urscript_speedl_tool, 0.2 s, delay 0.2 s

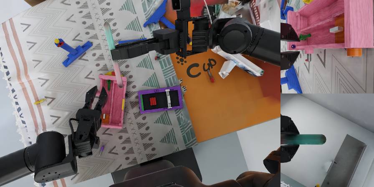R -61 488 105, -94 -19 -28, -30 87 40, 23. L -158 738 8, 9 71 70, -99 0 12, 22. Camera 808, 1 100 -1, 100 -1 0

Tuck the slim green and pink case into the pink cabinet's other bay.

speedl(in_tool([0.001, 0.001, 0.002, 0.00, 0.00, 0.00]), a=5) # right
rq_move(255) # right
speedl(in_tool([0.000, 0.000, 0.000, 0.00, 0.00, 0.00]), a=5) # left
rq_move(200) # left
